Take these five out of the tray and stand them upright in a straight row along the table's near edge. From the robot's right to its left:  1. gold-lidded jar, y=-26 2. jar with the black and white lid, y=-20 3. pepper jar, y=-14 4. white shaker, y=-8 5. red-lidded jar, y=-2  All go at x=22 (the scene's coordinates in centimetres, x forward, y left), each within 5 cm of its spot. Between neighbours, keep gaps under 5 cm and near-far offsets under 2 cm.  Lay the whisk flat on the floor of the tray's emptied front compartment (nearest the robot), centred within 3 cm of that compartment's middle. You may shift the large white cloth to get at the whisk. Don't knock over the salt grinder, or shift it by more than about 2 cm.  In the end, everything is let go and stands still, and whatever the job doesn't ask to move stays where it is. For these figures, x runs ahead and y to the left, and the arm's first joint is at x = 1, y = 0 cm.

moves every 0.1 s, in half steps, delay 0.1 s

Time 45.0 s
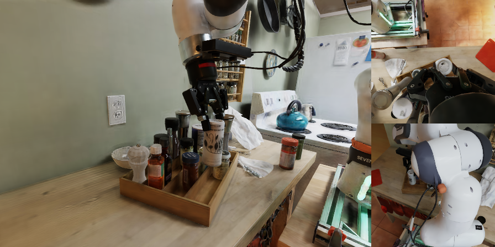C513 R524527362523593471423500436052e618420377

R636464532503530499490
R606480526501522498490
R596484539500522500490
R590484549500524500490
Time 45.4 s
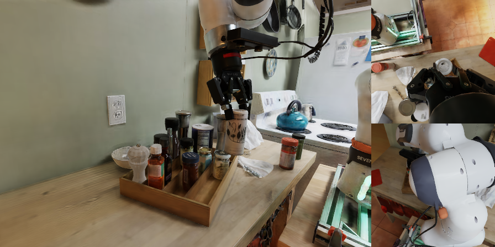C513 R537524366521593469416501445052e634416372

R593484562500528500490
R575484549499522502490
R572482555499522502490
R567484561499520502490
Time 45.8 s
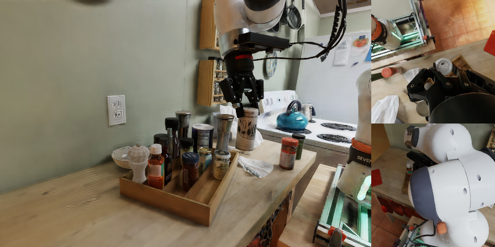C513 R547524375517593468410501456052e643416369

R571484574499522502490
R560486558499516502490
R559488565500516500490
R561490570500516500490
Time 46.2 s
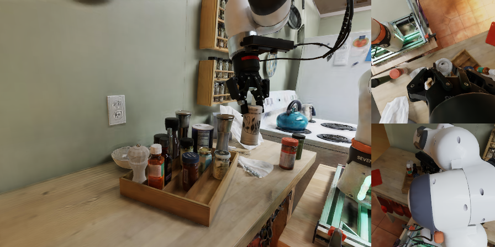C513 R552523383513593465406500465052e648417368

R565490582500518500490
R557490566500512500490
R560492567500512500490
R562494568502514501490
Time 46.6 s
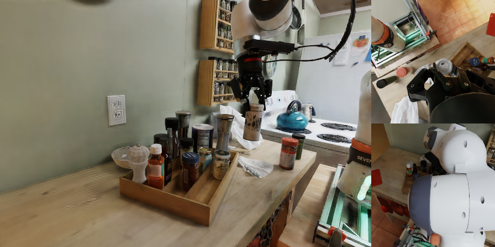C513 R557523393510593464403500474052e650417367

R568498579502516501490
R559496560502512501490
R563498562502512501490
R564502564502514501490
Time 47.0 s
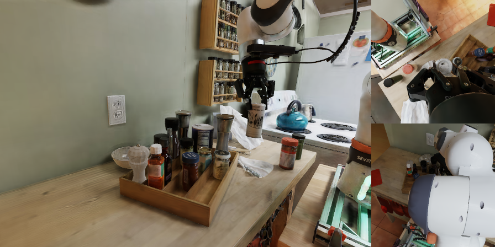C513 R563524403506593463401500483052e652417367

R571506574502516501490
R560502558502512501490
R562506559502512501490
R563510562502514501490
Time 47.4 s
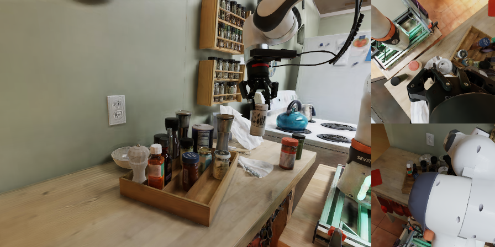C513 R570525412504593462400501492052e652417366

R569516569502516501490
R557512555503512503490
R558518558503514503490
R558524562503514503490
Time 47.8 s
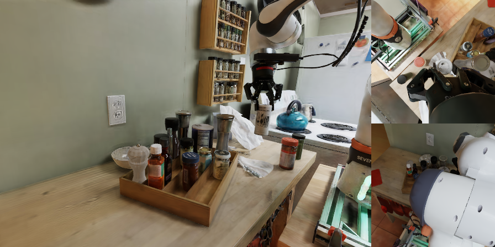C513 R577527420501592462400501501052e652417367

R566530570504516502490
R554524556504512502490
R558530553504514502490
R562534553504516502490
